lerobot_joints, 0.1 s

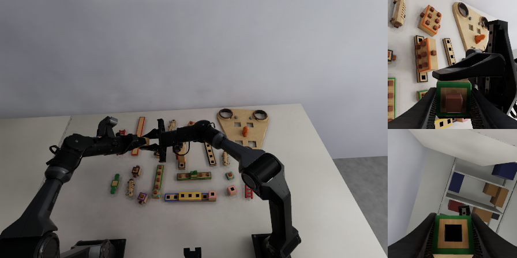R joints 35 120 -92 91 53 54, 329 154 270, 1 98 -22, -95 -6 -30, 31. L joints 1 77 -60 -52 56 19, 319 165 290, 48 -64 -60, -15 -74 66, 31. Camera -96 -35 887, 62 0 -79, -3 -100 -3
{"right_j1.pos": 34.9, "right_j2.pos": 119.5, "right_j3.pos": -91.6, "right_j4.pos": 90.5, "right_j5.pos": 52.8, "right_j6.pos": 54.1, "right_grip.pos": 31, "left_j1.pos": 0.5, "left_j2.pos": 76.7, "left_j3.pos": -60.1, "left_j4.pos": -51.5, "left_j5.pos": 56.0, "left_j6.pos": 18.7, "left_grip.pos": 31}

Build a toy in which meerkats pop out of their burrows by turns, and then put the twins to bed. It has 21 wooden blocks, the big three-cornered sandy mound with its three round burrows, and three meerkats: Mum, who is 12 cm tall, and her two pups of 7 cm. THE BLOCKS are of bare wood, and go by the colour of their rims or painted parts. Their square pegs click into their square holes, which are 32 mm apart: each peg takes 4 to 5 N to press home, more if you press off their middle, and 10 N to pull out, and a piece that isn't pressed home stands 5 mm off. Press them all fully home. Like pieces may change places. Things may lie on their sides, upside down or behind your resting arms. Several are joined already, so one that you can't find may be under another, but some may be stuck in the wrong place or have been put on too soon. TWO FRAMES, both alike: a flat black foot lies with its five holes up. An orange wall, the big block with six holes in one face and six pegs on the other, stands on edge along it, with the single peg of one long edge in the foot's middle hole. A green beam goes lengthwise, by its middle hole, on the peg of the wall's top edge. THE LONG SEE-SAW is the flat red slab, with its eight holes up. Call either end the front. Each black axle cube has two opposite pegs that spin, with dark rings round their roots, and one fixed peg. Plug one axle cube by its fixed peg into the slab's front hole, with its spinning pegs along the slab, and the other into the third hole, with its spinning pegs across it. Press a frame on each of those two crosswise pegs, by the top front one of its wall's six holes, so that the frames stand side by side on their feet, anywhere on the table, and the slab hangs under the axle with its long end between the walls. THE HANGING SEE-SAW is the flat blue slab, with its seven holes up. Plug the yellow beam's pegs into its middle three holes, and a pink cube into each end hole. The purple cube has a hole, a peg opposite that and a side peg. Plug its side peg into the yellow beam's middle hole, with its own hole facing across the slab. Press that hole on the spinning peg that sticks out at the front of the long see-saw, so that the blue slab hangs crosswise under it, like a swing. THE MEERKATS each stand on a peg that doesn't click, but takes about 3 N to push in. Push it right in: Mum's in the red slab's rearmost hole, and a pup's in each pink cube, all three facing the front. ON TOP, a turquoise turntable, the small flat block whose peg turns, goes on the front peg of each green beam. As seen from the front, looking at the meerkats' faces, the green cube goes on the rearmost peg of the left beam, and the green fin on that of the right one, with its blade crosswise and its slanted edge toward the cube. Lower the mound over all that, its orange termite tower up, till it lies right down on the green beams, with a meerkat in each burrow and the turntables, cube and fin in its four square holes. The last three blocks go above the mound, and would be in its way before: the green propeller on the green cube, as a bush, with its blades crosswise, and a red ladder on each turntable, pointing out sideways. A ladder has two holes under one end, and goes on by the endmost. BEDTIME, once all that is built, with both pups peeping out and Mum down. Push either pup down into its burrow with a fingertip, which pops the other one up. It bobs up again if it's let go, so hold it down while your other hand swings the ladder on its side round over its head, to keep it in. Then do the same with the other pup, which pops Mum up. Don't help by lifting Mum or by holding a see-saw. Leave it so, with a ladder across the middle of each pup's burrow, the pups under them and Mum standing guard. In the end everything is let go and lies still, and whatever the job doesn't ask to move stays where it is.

{"right_j1.pos": 34.9, "right_j2.pos": 119.6, "right_j3.pos": -91.8, "right_j4.pos": 90.1, "right_j5.pos": 52.8, "right_j6.pos": 54.8, "right_grip.pos": 46, "left_j1.pos": 0.7, "left_j2.pos": 76.1, "left_j3.pos": -60.2, "left_j4.pos": -52.2, "left_j5.pos": 55.4, "left_j6.pos": 18.9, "left_grip.pos": 0}
